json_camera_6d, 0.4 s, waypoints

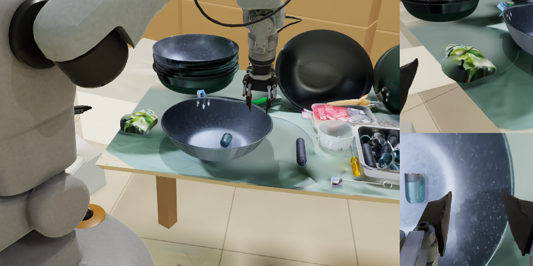R 167 -65 1210, 5 73 69, 97 13 -21, 43. L -332 -87 1202, 68 -14 72, 71 37 -60, 92. Camera 674, 1 -87 -50
{"right": {"position": [0.167, -0.065, 1.210], "rotation": [0.246, -0.675, 0.696, 0.968, 0.134, -0.212], "gripper": 0.043}, "left": {"position": [-0.332, -0.087, 1.202], "rotation": [0.177, -0.918, -0.355, 0.708, 0.369, -0.602], "gripper": 0.092}}

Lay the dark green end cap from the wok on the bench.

{"right": {"position": [0.078, -0.069, 1.228], "rotation": [0.284, -0.668, 0.688, 0.957, 0.149, -0.250], "gripper": 0.049}, "left": {"position": [-0.332, -0.087, 1.202], "rotation": [0.177, -0.918, -0.355, 0.708, 0.369, -0.602], "gripper": 0.092}}
